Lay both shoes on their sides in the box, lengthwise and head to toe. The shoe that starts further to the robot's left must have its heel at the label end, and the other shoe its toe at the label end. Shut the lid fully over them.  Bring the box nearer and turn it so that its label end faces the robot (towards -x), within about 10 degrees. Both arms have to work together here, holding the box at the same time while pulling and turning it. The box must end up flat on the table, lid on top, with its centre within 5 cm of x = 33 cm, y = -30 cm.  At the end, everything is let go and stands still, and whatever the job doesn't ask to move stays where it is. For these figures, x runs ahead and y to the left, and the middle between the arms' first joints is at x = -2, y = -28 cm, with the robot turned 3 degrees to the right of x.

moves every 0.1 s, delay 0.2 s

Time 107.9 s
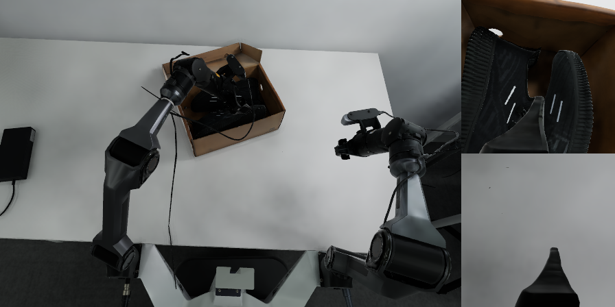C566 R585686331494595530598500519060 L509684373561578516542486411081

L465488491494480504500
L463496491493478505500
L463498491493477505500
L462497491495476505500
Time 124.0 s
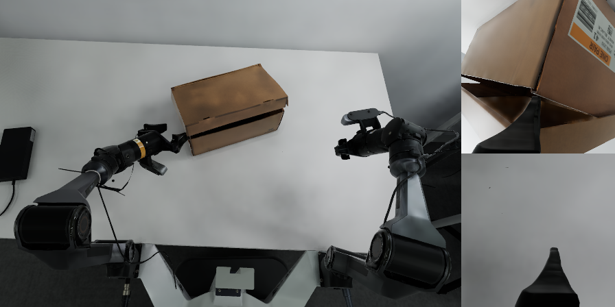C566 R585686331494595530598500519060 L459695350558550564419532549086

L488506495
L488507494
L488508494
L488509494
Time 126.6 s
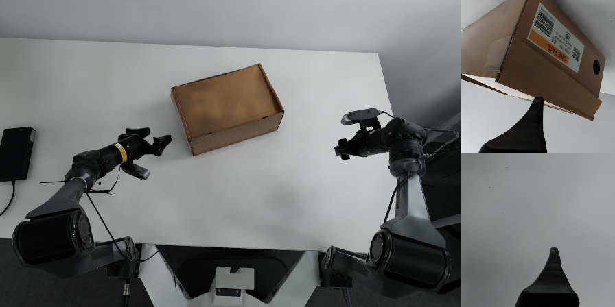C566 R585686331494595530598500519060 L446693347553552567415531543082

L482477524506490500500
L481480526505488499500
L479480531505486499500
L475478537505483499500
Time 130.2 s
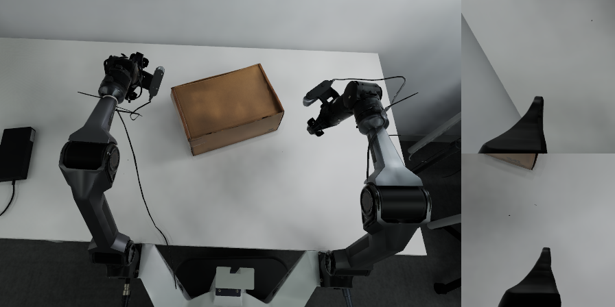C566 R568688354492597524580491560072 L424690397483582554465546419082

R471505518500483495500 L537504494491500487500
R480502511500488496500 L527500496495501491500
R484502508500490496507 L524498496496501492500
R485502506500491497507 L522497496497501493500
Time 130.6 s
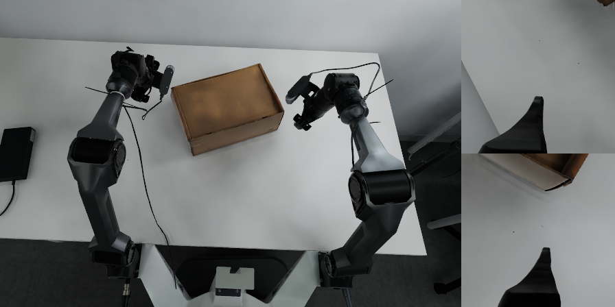C566 R558691361493597522566488574073 L435694394495590542471539413082

R485502507501491497500 L522496496496502493500
R485501506501492497500 L521496496497502494500
R487500505501493497500 L519496497497502495500
R490499504501494498500 L517496498498501495500
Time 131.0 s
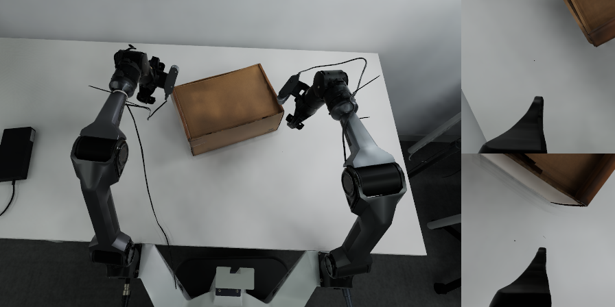C566 R554693364493597521560487579079 L439696392500593538473536411082

R491499503500495498500 L515495498499501496500
R491499503500495498500 L515495498499501496500
R491500503500495498500 L515495499499501496500
R493499503501495498500 L514495499499501496500
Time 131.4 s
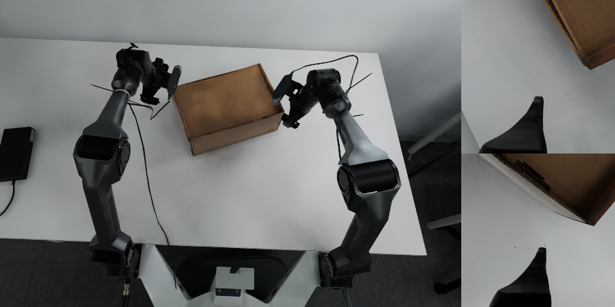C566 R550694365493597521555486582079 L443696391504594534474534410082

R496498502501496498500 L511494499500500497500
R498497501501497498500 L509494500
R499497501 L507493501
R498497500 L507493501
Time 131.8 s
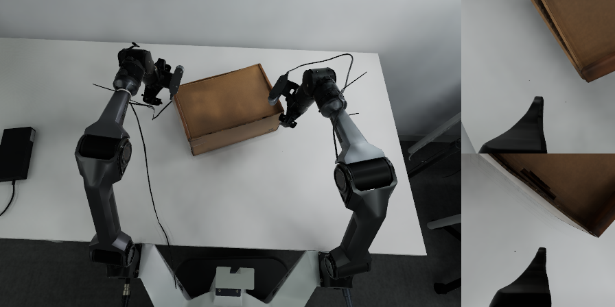C566 R548694366493598521552486584079 L445697390506595532474532409082

R498497500 L507493501
R499497500 L507493501
L505495500
L503496500
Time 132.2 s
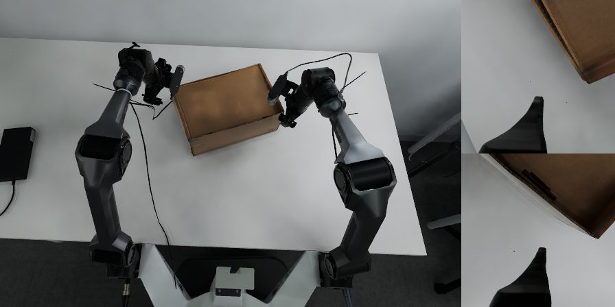C566 R548694366494598521551485585079 L445696390506594532474533409082

L502497500
L501497500
L500498500
hold
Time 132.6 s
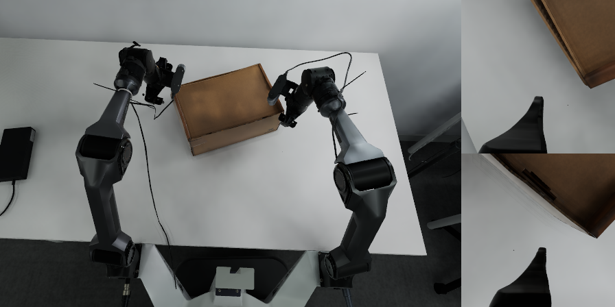C566 R548694366494598521550484585079 L447696390507594532474533409082

hold
R498509501 L501508499498501500500
R496519502 L501518499496501500500
R495525503 L502524499494501501500
R495530502 L502530499493501501500
R487522504 L511522496495500501500
R479512506 L519513494
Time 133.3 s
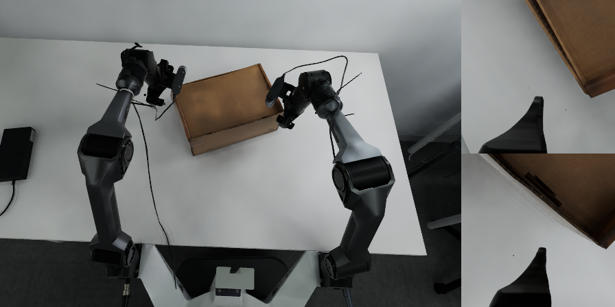C566 R547698367494597522549484585079 L447699390508595530474531408082

R475506507 L524507493
R476501507 L523505493
R488501505500497500500 L514503481497498501500
R495502505501492499500 L509501469494495500500
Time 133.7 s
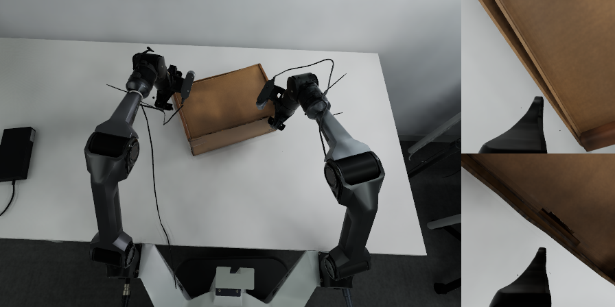C566 R541702369495597522549484586079 L454703388508596526474527407082

R497503505502487498500 L510500460494493499500
R498502504502485498500 L512501456493493498500
R498503505502485498500 L514502455494494498500
R498503505502485498500 L516502456494495498500
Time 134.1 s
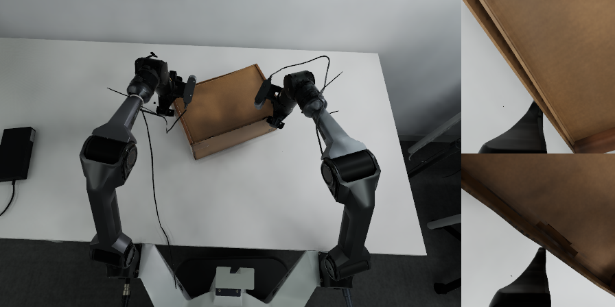C566 R540702370496598522542482589079 L454702380505597523482524405082

R497503505502486498500 L518503456495495498500
R496503505502486499500 L518504455495495498500
R495504505502485499500 L519505455496492497500
R494504505502485499500 L519505454496490496500
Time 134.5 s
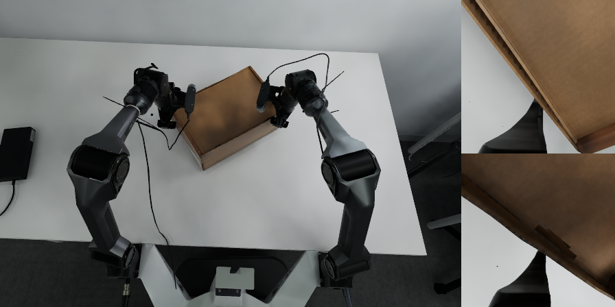C566 R542702372496597523526479594079 L455701368505598520493520402082

R492505505502485499500 L520505454495489496500
R491504505502486499500 L520505455495488496500
R489504505502486499500 L522505456495488496500
R488505505502486499500 L523505457496488496500
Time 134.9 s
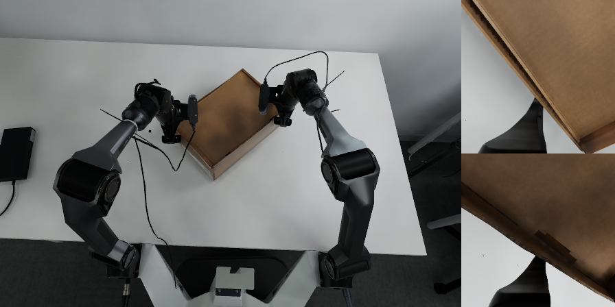C566 R542702373496597524510476597079 L458701354505598518509517402082

R486505505503485500500 L523505458496488496500
R484505504503485500500 L523504459496487496500
R482505504502485500500 L524504461496487496500
R481505503502486500500 L523504463496487496500
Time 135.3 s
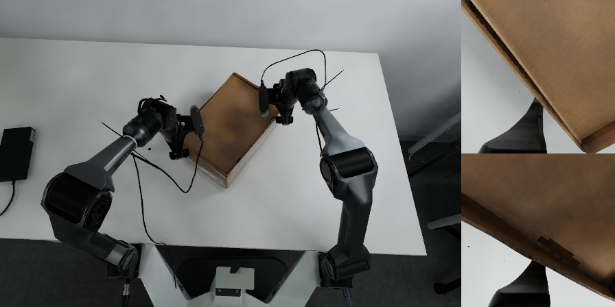C566 R542702375496596526497474596080 L462700343506599516524514404082

R479506502502486500500 L523504464496487496500
R477506501501486500500 L524503465496487496500
R476506500501485500500 L524503467496487496500
R475506499501485499500 L525502469496487496500
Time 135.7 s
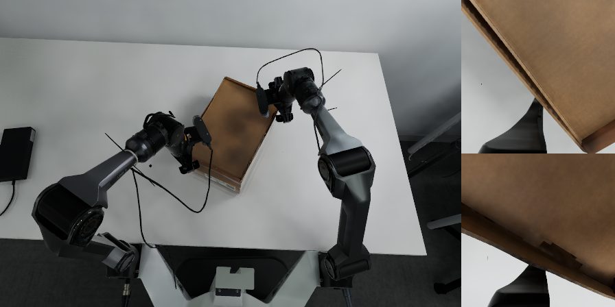C566 R539702378494595529480470593080 L469700330507599513544509411082

R474507498501485499500 L525502471497486496500
R474507497501486500500 L525501473497486496500
R478507496500490501500 L519501481499492497500
R479507496499490500500 L518501485499493497500
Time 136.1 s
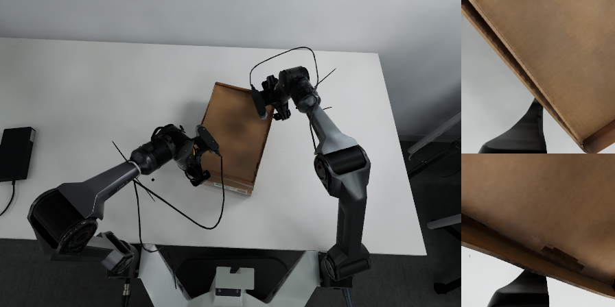C566 R536702380493595531467468589080 L474700321507599511558505419082

R479508496499491501500 L518501487499494497500
R479508495499491501500 L518501488499493497500
R482509494498494501500 L515501491500496497500
R483509495498495501500 L514502493500497497500
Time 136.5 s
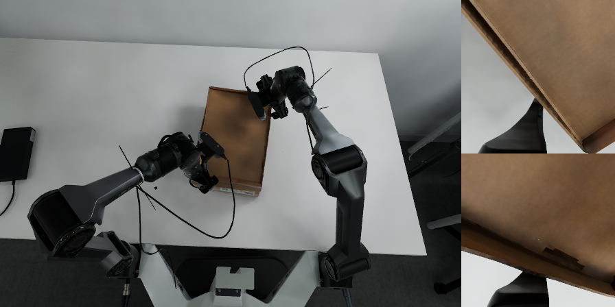C566 R533702381491594533456466583080 L478700315508599509568502427082

R483509496498495502500 L514502495501497497500
R483509496498495502500 L514502495501497497500
R483509496498495502500 L514502495500497497500
R483509496499495502500 L514503496500497497500
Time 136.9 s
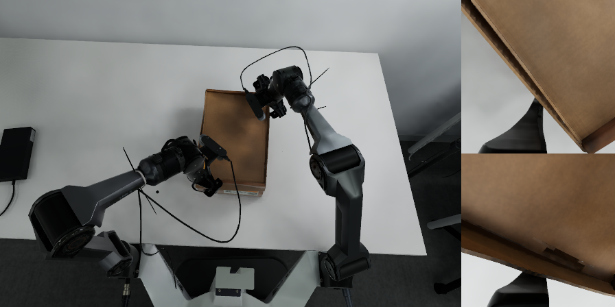C566 R531702382490594534450466580081 L481700312508599509574500432082

R483509496499496502500 L514503496501497497500
R485509496498497502500 L513503498501499497500
R486509495498498502500 L511503500
R488509495497499502500 L509503501501502498500
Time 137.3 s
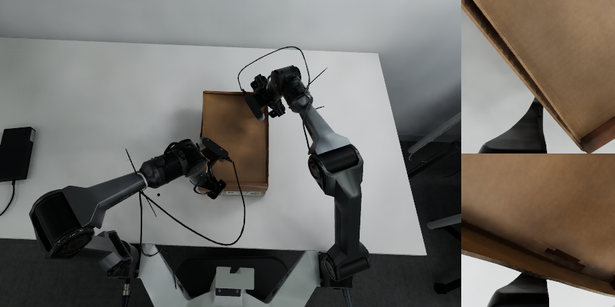C566 R529702383489593535446465576080 L483700310508599509578499438082

R488509495497500502500 L509503502501502498500
R488509495497500502500 L509503502501502498500
R488509494497500503500 L508502502501502498500
R489508494497500502500 L507502502501502498500
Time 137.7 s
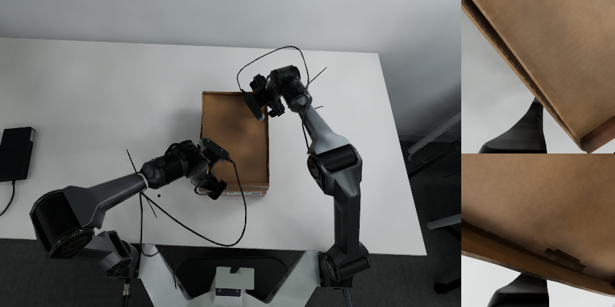C566 R529702383489593535445465576080 L483700310509599508579498438082

R490508494498500502500 L507501502501502498500
R490507494498500502500 L506501502502502498500
R490507494498500502500 L506501502502502498500
R491507494498500502500 L506501503
R492507494497500502500 L505500503
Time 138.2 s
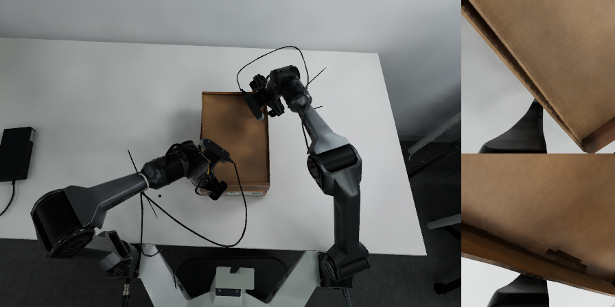C566 R528702383489593535445465576081 L484700309509599508578498438082

R492507493497500502500 L504500503
R492507493497500502500 L504500503
R492507493497500501500 L504500503
R492507493497500501500 L504500503
R492507493497500502500 L504500503
R492507493497500502500 L504500503
R492507493497500501500 L504500503
R492507493497500501500 L504500503
R492507493497500502500 L504500503
R502501501498501501510 L495491498502501497511
R512495508500501500510 L485481492503500496511
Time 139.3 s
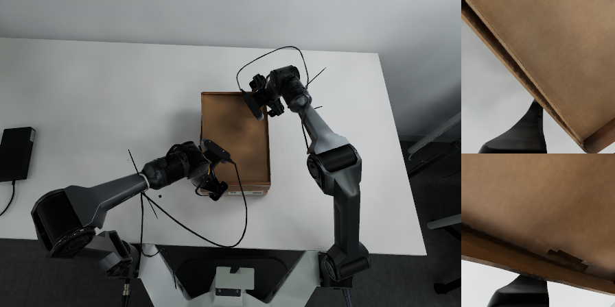C566 R528702384489593535445464575081 L484700309509599508578498438082

R517478509502504502513 L476465493506500493511
R523460509504506504508 L466453496508499492507
R532455505505509504507 L456462501507498495500
R543453502505511504500 L448475504504497498500
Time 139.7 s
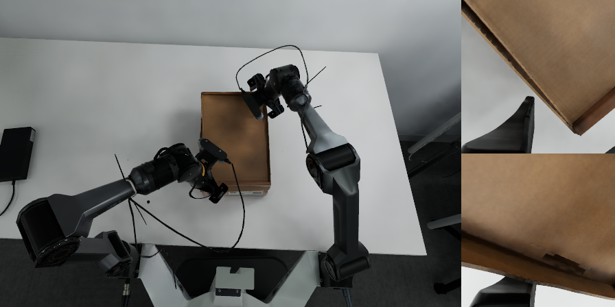C566 R527702384486593534446465576095 L484693308519597514576494435097

R548455498505511503500 L444485505502497500500
R540468498504508502500 L457493500
R541475493502509501500 L458493497501499502500
R544478488502510502500 L455492496503499502500
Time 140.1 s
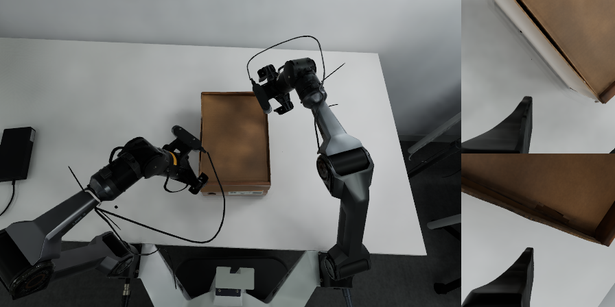C566 R534691383484591537455460580099 L472683313527593523576493436099

R547477487502511502500 L451491496504499501500
R542477492504509501500 L460494493
R537479493504508501500 L474499490
R534482492504508501500 L485502487496499502500
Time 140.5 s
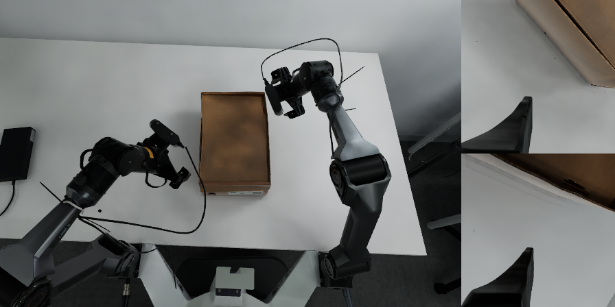C566 R541689377484592536462461584099 L463680316529591529576496435099

R532483492504508501500 L489504487496498502500
R530484494504507500500 L489504487496498503500
R528484496504506500500 L489504487495498503500
R526485497504505499500 L489504488496498503500
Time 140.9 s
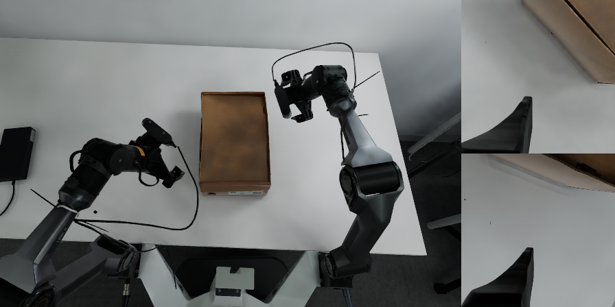C566 R547686373484592536469460586099 L459678317530590531576497435099

R525485498504505499500 L491504490496498502500
R525485498504505499500 L493503494497498502500
R525485498504505499500 L496501497
R524486499504505499500 L498500499
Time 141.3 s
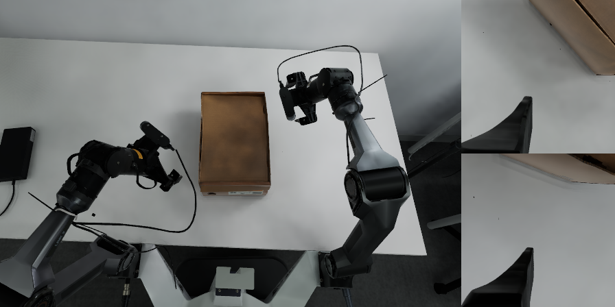C566 R550685370484592537472460587099 L457679314529591528576496435099

R522487500504504499500
R520487502504503499500
R518487503504503498500
R518487503504502498500
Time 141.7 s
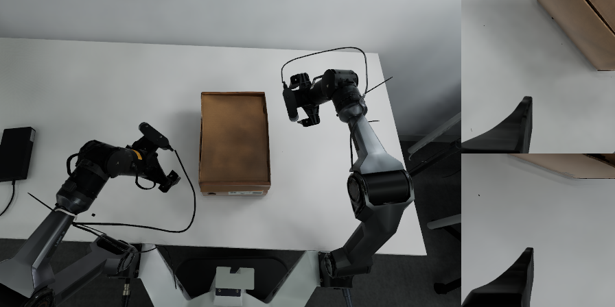C566 R552685368483592537475460588099 L456680314527592527577496436099

R518487503504502498500
R518487503504502497500
R514490502504502498500
R509494502502501498500
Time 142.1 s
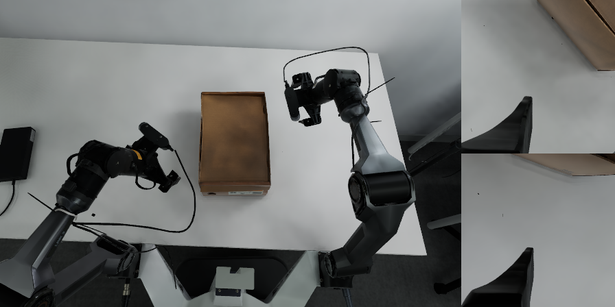C566 R553684369483591537476460588099 L456680314527592527577496436099

R506497501
R503500501
hold
hold
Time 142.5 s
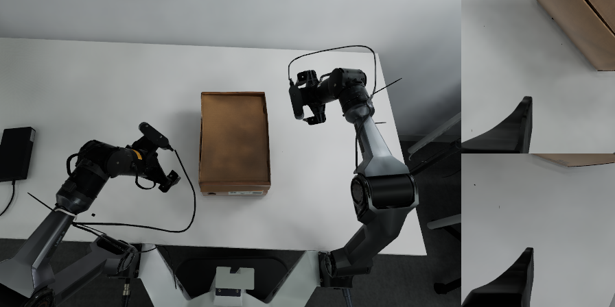C566 R556682369485590540477457588099 L456679314527592527577496436099

hold
hold
hold
hold
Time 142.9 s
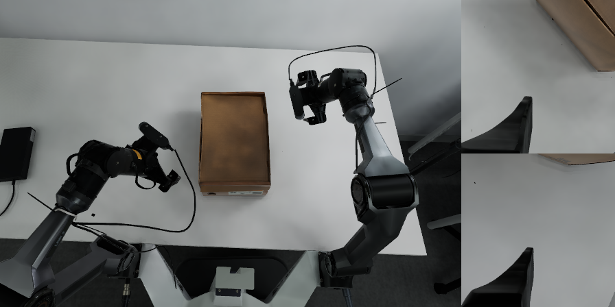C566 R556682369486590540477458588099 L456679314527592528577496436099

hold
hold
hold
hold
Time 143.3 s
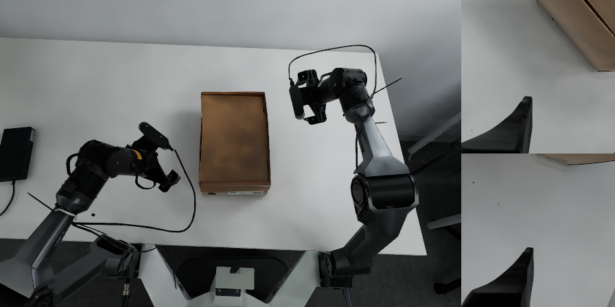C566 R556681369486590540477457587099 L456679314527592528577496436099

hold
hold
hold
hold
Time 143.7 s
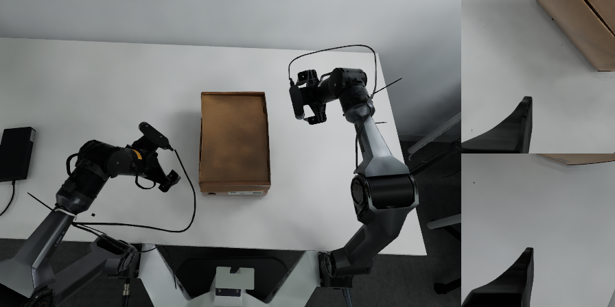C566 R556681369486590540477457587099 L456679314527592528577496436099

done
